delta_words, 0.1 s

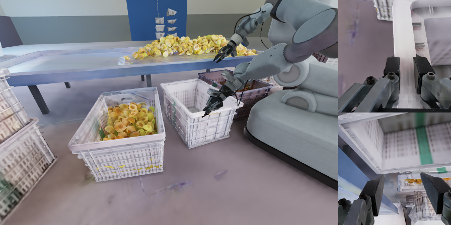R 331 222 1092, -69 71 -14, 20 1 -98, 49. L 171 418 671, -68 70 -22, -31 0 95, 13. Camera 662, -1 51 86, 100 2 0

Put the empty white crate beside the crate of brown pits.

R right 1 tipaway 0 open 1 L right 1 down 1 away 3 tipaway 0 close 13
